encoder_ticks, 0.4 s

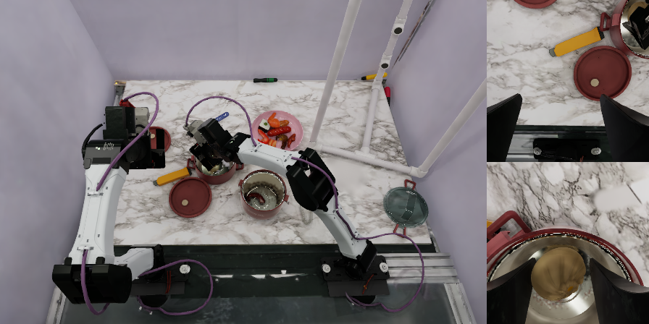R joints 50 137 112 -24 2 -2, 380 153 33, 43 49 -76, 78 -63 4, 61. L joints -1 67 73 -62 -1 0, 259 310 225, 57 1 -82, 2 -100 0, 86. Camera -169 51 972, 49 -2 -87, -1 -100 1
2617,3611,3321,1780,2069,2025,61,2041,2805,2876,1344,2035,2046,86

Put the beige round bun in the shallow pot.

2618,3596,3358,1725,2073,2025,61,2041,2805,2876,1345,2035,2046,86
